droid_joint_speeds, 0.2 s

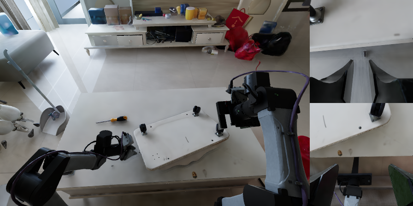R joints -11 86 109 -87 -4 -10, 273 -357 296, 44 -1 -90, -1 -100 1, 87. L joints -23 101 36 31 43 25, 311 68 31, 30 -86 -42, -94 -33 0, 26. Camera -47 -39 800, 68 -2 -73, -5 -100 -1

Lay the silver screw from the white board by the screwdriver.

[0.00, 0.00, 0.00, 0.00, 0.00, 0.00, 0.00, 0.00, 0.00, 0.00, 0.00, -0.01, 0.00, 0.70]
